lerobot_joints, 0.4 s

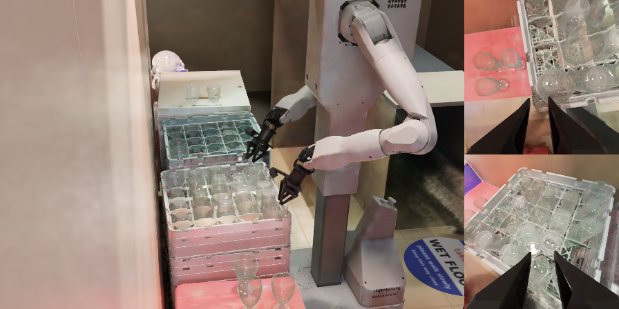R joints 22 -24 27 108 -17 -31 -5, 369 -67 227, 61 37 -70, 45 -89 -7, 39. L joints -20 51 -36 -112 58 27 -37, 312 249 196, 49 -3 -87, -17 -98 -6, 31. Torso joints -66. Base. Camera 854 2130 1381, -16 -88 -45, -98 18 0
{"right_j1.pos": 22.4, "right_j2.pos": -23.7, "right_j3.pos": 27.0, "right_j4.pos": 108.2, "right_j5.pos": -16.8, "right_j6.pos": -31.4, "right_j7.pos": -5.1, "right_grip.pos": 43, "left_j1.pos": -19.7, "left_j2.pos": 51.0, "left_j3.pos": -36.3, "left_j4.pos": -111.8, "left_j5.pos": 57.6, "left_j6.pos": 27.1, "left_j7.pos": -37.2, "left_grip.pos": 34, "t1.pos": -66.1, "forward.pos": 0.0, "left.pos": 0.0, "turn_left.pos": 0.0}

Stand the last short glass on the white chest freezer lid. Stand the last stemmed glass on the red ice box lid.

{"right_j1.pos": 19.0, "right_j2.pos": -21.1, "right_j3.pos": 28.8, "right_j4.pos": 102.5, "right_j5.pos": -15.9, "right_j6.pos": -29.9, "right_j7.pos": -4.8, "right_grip.pos": 44, "left_j1.pos": -16.5, "left_j2.pos": 48.1, "left_j3.pos": -38.2, "left_j4.pos": -105.4, "left_j5.pos": 55.5, "left_j6.pos": 26.5, "left_j7.pos": -34.1, "left_grip.pos": 36, "t1.pos": -66.1, "forward.pos": -0.2, "left.pos": -0.2, "turn_left.pos": 0.0}
